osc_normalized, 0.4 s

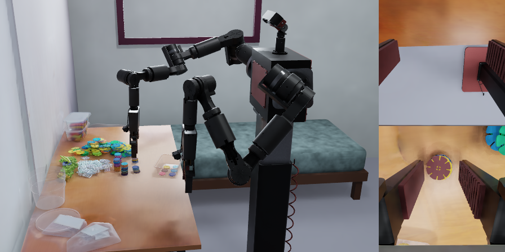R 580 -81 48, 4 0 -100, -10 -100 -1, 38. L 383 458 146, 4 -1 -100, 0 -100 1, 86. Camera 514 1776 855, -10 -93 -34, -99 11 0

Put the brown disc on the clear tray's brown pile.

[-0.008, 0.005, -0.028, 0.000, 0.000, 0.000, 0.11, 0.000, 0.000, 0.000, 0.000, 0.000, 0.000, -1.00]
